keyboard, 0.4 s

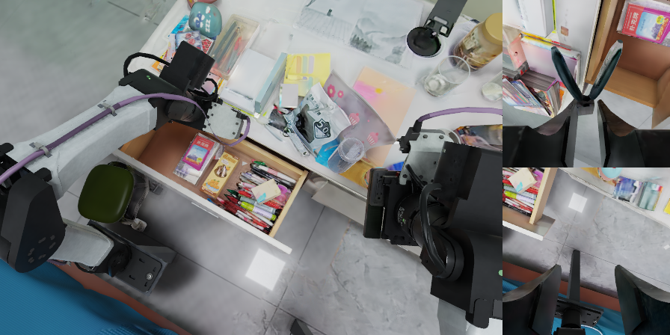R 221 524 56, 7 90 42, 100 -5 -7, 58. L -142 681 321, 16 93 32, -32 35 -88, 21. Camera 1028, 0 97 25, 100 0 0

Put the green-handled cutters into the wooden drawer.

R> a29 f21 w29 q7 l1 x13 L> a44 f1 w8 q1 x18
